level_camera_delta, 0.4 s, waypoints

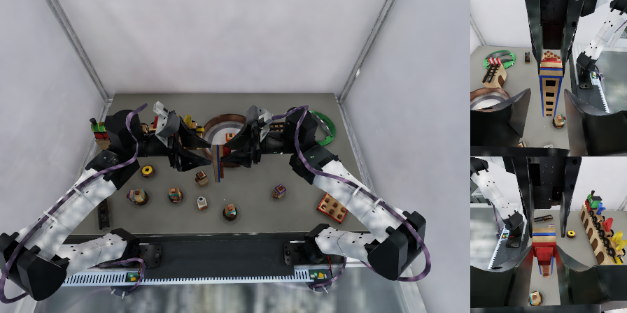R -17 550 370, -100 1 -5, -5 -1 100, 31. L -69 555 373, 100 3 5, 5 -2 -100, 48. Camera 902, 1 84 54, 100 -2 0

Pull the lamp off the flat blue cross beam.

R500501500499501500487 L514497503503498499501
